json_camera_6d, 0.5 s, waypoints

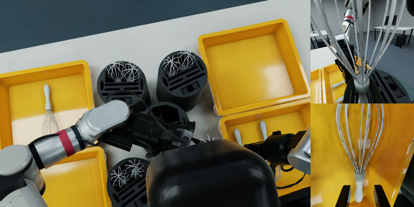R 308 160 1038, -38 17 91, -92 7 -39, 31. L 131 123 811, 94 33 0, -32 93 -19, 14. Camera 1097, 0 -23 -97
{"right": {"position": [0.308, 0.160, 1.038], "rotation": [0.135, 0.982, -0.130, -0.917, 0.074, -0.392], "gripper": 0.031}, "left": {"position": [0.131, 0.123, 0.811], "rotation": [0.064, -0.181, -0.981, -0.323, 0.927, -0.192], "gripper": 0.014}}

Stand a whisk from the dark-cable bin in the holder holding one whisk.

{"right": {"position": [0.305, 0.165, 1.055], "rotation": [0.138, 0.982, -0.132, -0.917, 0.076, -0.392], "gripper": 0.031}, "left": {"position": [0.133, 0.129, 0.832], "rotation": [0.065, -0.183, -0.981, -0.323, 0.926, -0.194], "gripper": 0.029}}
